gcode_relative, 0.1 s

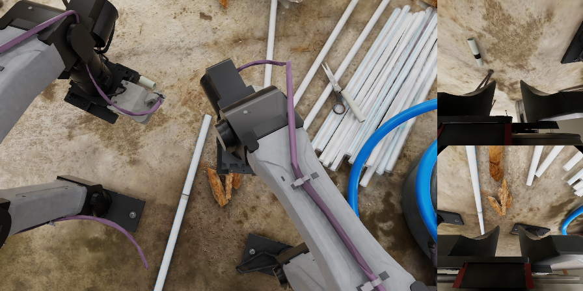R 159 -61 129, 2 0 -100, 26 -97 1, 44. L 230 265 115, -4 0 -100, -99 15 4, 58. Camera 91 -37 696, 17 5 -98, 28 -96 0

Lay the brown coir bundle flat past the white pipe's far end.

T1 G91 G1 X-1.8 Y1.7 Z-12.5
T2 G91 G1 X0.0 Y0.0 Z0.0 A0.2 B-0.2 C0.0 S58.0
